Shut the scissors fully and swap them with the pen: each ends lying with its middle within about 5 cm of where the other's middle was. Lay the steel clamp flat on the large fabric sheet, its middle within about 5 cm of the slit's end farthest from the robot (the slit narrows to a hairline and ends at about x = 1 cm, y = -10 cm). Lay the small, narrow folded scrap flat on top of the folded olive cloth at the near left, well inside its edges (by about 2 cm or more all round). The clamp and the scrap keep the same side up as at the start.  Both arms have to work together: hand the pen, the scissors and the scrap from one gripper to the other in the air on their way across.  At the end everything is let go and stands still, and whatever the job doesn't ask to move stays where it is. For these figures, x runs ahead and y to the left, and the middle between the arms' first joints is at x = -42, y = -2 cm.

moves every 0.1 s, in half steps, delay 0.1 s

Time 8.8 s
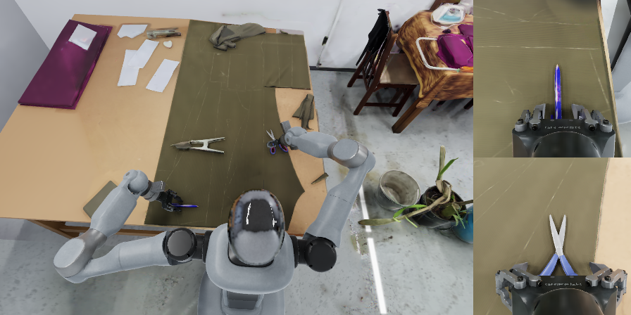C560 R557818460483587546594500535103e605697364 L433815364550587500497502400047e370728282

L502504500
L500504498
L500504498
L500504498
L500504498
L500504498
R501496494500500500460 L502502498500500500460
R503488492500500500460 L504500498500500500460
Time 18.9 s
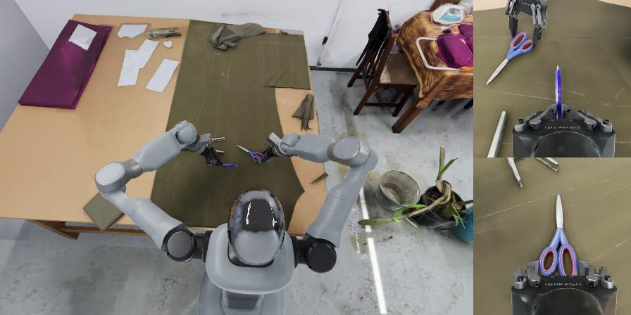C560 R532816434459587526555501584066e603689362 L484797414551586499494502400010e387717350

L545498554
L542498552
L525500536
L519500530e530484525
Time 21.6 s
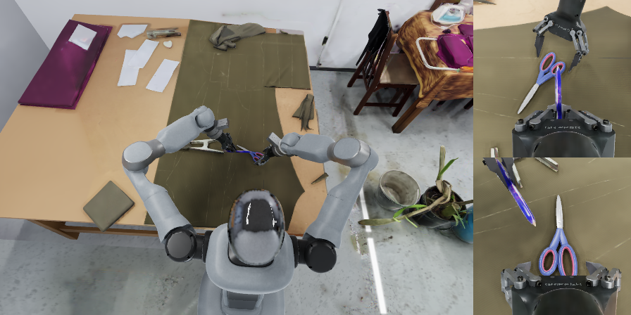C560 R532816434459587526555501584093e603689362 L501796433550586499495502400010e406712368

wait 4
R500482500500500500460
R500464500500500500460
R494444499502496500461
R490434495500492500480
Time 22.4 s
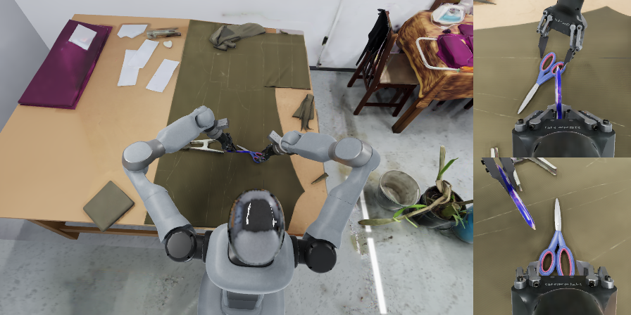C560 R532811435459587527555500584057e604687360 L501796433550586499495502400010e407712368

R480430494500480500492
R472432498502472502500
R466442501502468500500
R464450499502464500500
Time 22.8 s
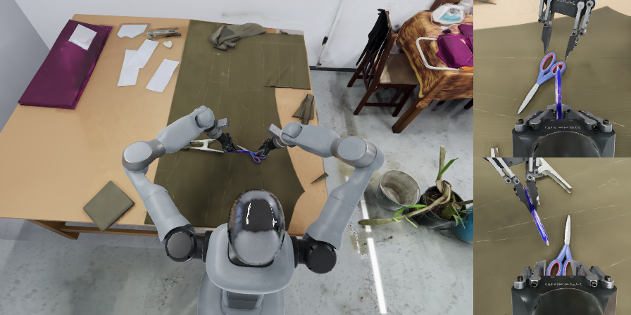C560 R528798433455587519541501591043e602681358 L501796433550586499495502400010e407712368

R460456499502462500500e481504512
R462460501502464500500e481512516
R454484502500470502500
R454506502500476500500
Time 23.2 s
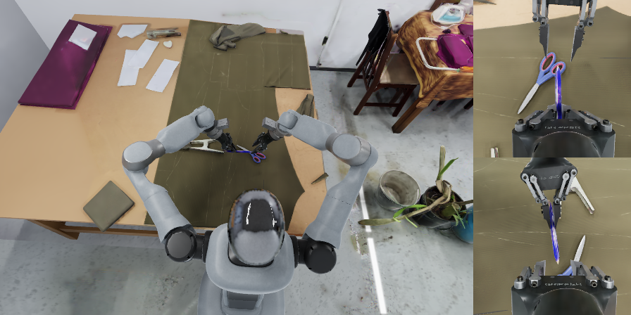C560 R520790432451587507515500599043e598681360 L501796433550586499495502400010e407712368

R470512499500486500500
R480514500e503524512
R486520501e509528513
R482520496
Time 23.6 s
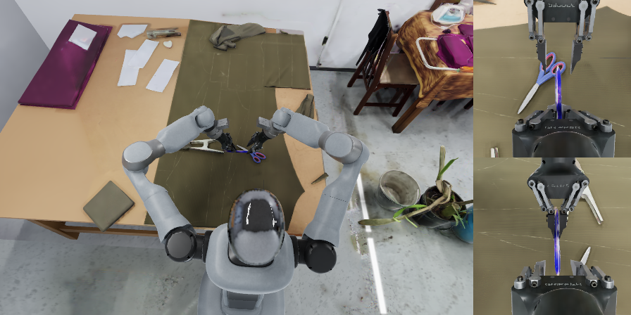C560 R514793433451587503506500600043e594685364 L501796433550586499495502400010e407712368

R488516499
R492512499
R490512499
R490512499e509524509
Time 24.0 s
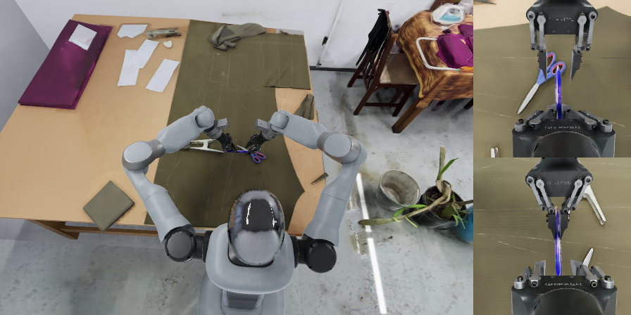C560 R513796433451587503507500600043e594688365 L501796433550586499495502400010e407712368

R490512497e511526507
R490510499
R494508499
R498504500500498500460
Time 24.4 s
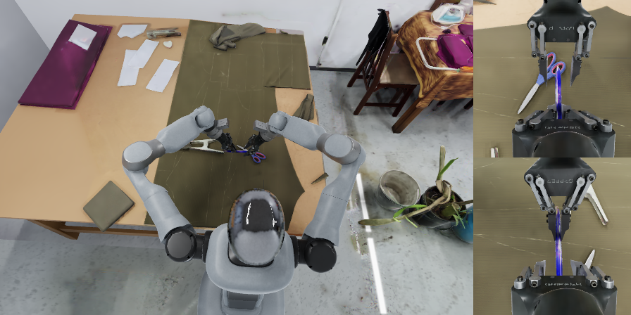C560 R511798433451587503507500600043e596691366 L501796433550586499495502400010e407712368

R496500498500498500460
R496500498500500500471
R496500498500500500491
R496500498500498500492
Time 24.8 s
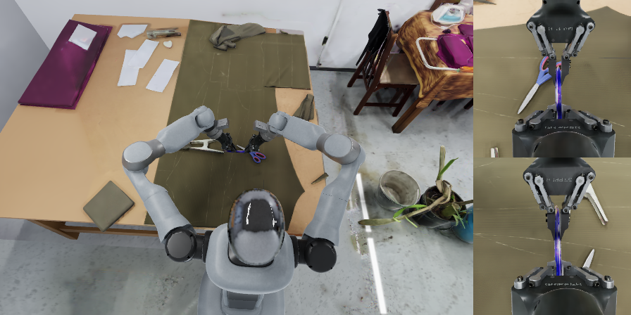C560 R511798433451587503506500600010e595691367 L501796433550586499495502400010e407712368

R498500498500498500492
R498500498500500500492
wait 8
L500498500500502500528
L500498500500500500528
L500500502500500500522
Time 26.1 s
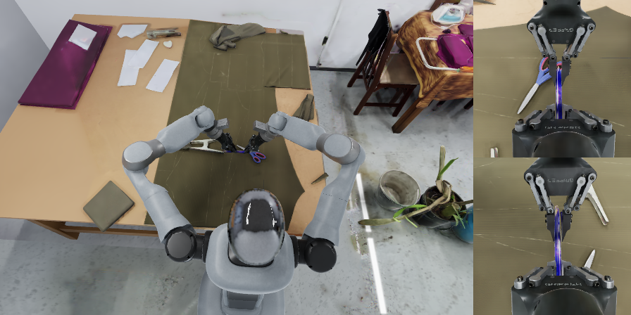C560 R511798432451587503506500600010e595691367 L501796433550586499495502400022e407712368

L500500500500500500507
hold
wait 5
R515502507500510500492 L492488501
R531504515500518500492 L486476501
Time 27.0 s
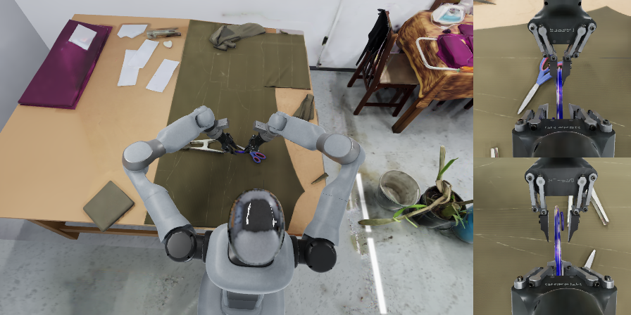C560 R511798433451587504507500600010e596691366 L501796433550586499494502400036e406711368

R549508518498528500492 L476460504
R560512521498536500492 L470452503
R566514522498538500492 L467448505
R565512520498536500492 L469450505
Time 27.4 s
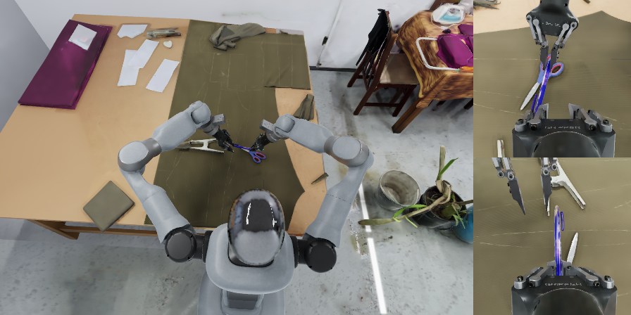C560 R523800439453587516532500595010e604692363 L496786433550586498494501400036e404707365

R565512520498536500492 L473460506e495468488
R565512520498538500492 L480472504e499470490
R564514522500538500492 L486488503
R563514519500536500492 L494498501
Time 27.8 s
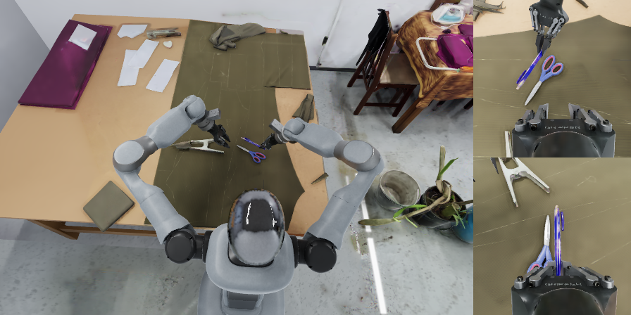C560 R535801444459587527554500584010e611692359 L492780433550586499494502400036e403703363

R563512519498536500492e507486487
R561512519498536500492e499480490
R566514524498536496492
R563516519498536498492 Le506484499
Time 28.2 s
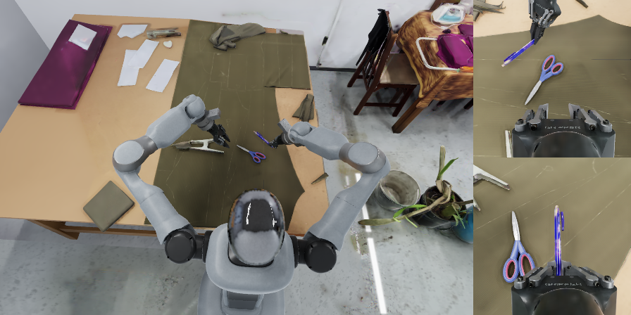C560 R547803449467587537575500566010e614691356 L492780433550586499494502400036e403702363

R539512509500520500492 Le506482499
R528520504498516500492e490490503
R531526509498520500492e483490507
R532522507500514498492
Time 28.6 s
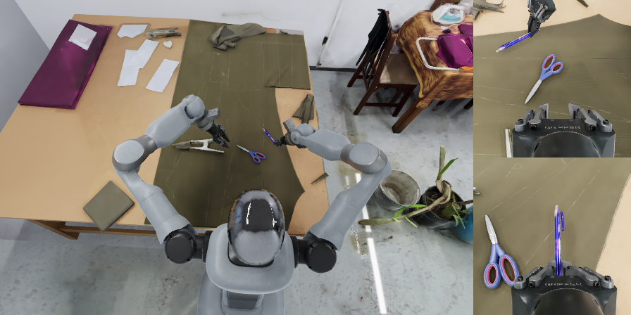C560 R555806452474587542586501551010e614691356 L491780433550587499495502400036e403701363

R520522504500508500492
R512528501498506500492
R512528499e485500511
R508520501500504500492e483494511 Le506486501
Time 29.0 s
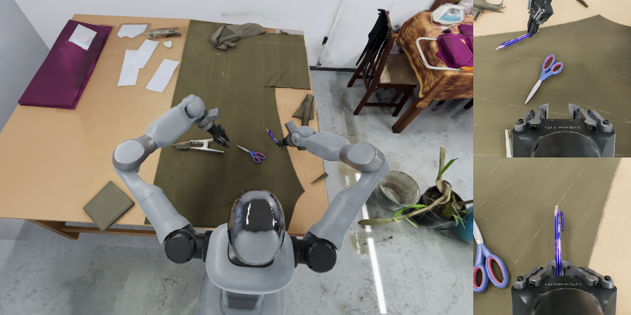C560 R559810453477587543589500546010e613692357 L492780433550586499495502400036e404700363

R506516501 Le506484501
R504516498
R502516496
R502516496
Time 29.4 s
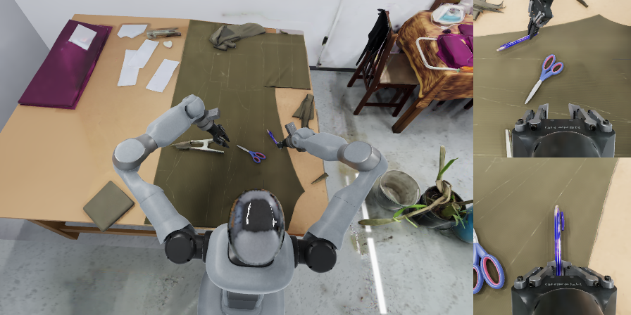C560 R559813453477587544589501545010e611692358 L492780433550587499495502400036e404699363

R502516498
R502514498
R504508498e488496505
R504504498e490492503
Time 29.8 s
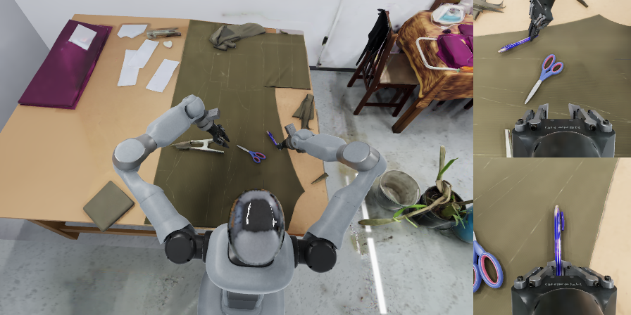C560 R559815453477587544589501545010e611693359 L492780433550586499495502400036e404699363

hold
hold
hold
hold
R500502500498500500529
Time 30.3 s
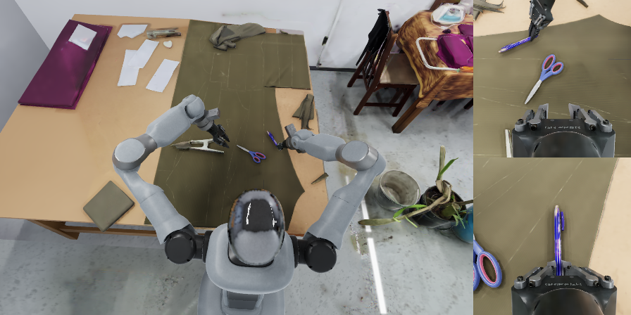C560 R560816453478587544589500545010e610692359 L492780433550586499495502400036e404699363

R500500500498500500529
R500500500500500500522
R500502500500500500506
hold
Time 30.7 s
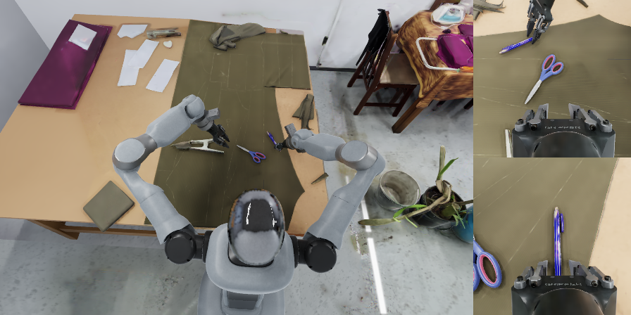C560 R559816453477587544589501545037e610692359 L492780433550586499495502400036e404699363

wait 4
R500484500
R500468498
R492448495502496500500
R489438491500494500500
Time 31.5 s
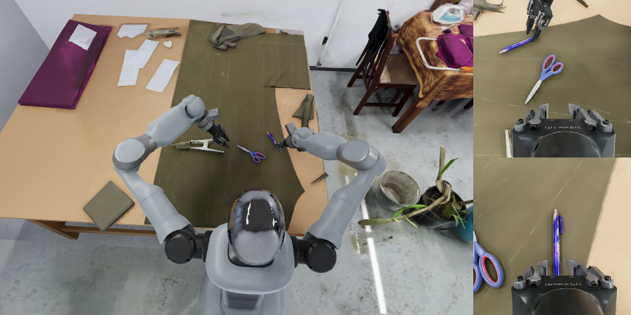C560 R560812453478587543589500545037e610690358 L492780433550586499495502400036e404699363

R474448478500484500540
R463460467502476502540
R456482452500472502540
R454492452500470500527e489474491
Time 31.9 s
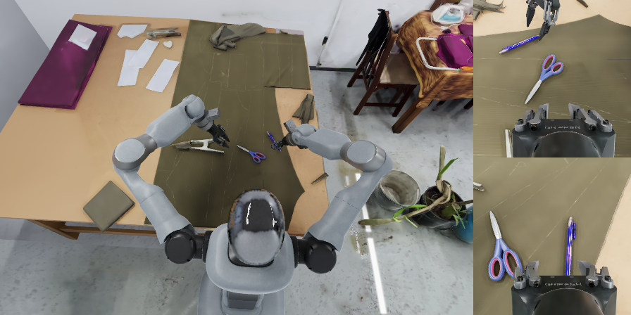C560 R554803447472587540582500557074e611684354 L492780433550586499495502400036e404699363

R454500450500470500515e484478497
R460502454500472500506
R475502468500482500500
R478500476500486500500
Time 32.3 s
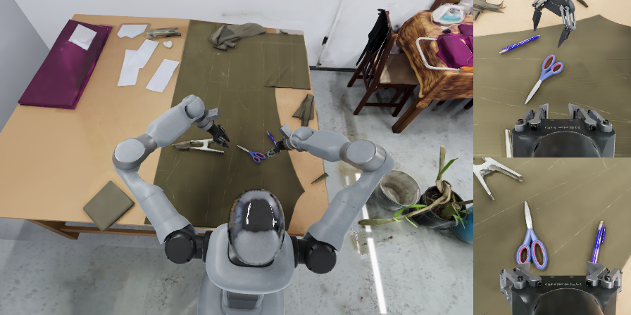C560 R546803439465587534570500572095e609681353 L492780433550586499495502400036e404699363

R474500476500484500500
R476500476500486500500
R482500480500488500500
R485500485500490500500
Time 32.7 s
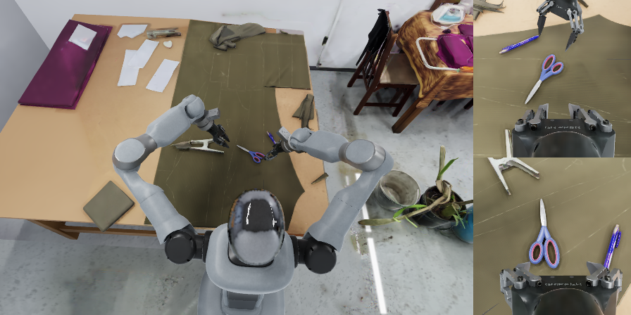C560 R542803434462587530562500578095e608680353 L492780433550586499495502400036e404699363

R487498489500492500500
R489498489500494500500
R489498489502494500500
R487500489500492500500
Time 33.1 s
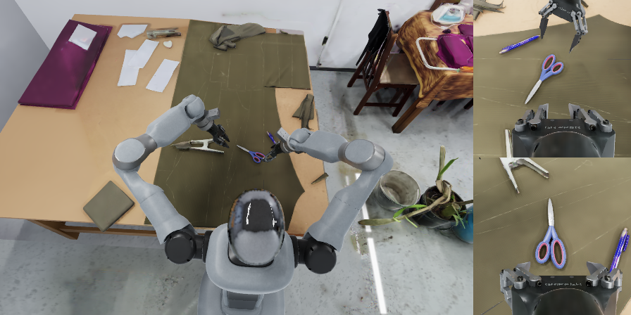C560 R540803432460587528558500581095e608680354 L492780433550586499495502400036e404699363

R487500489500494502500
R492498495
R496500496
hold
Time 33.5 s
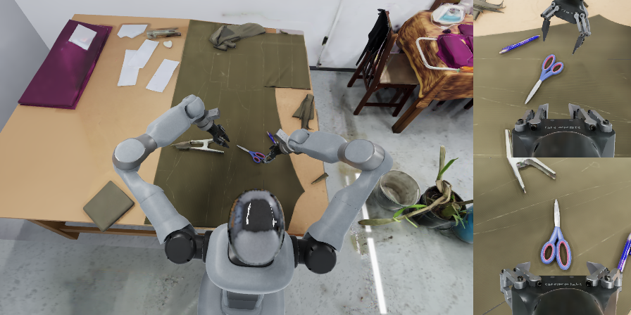C560 R538803431459587527556500583095e607680354 L492780433550586499495502400036e404699363

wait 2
R492510503500498500500
R485520507
R481534512500496500500
R477540516
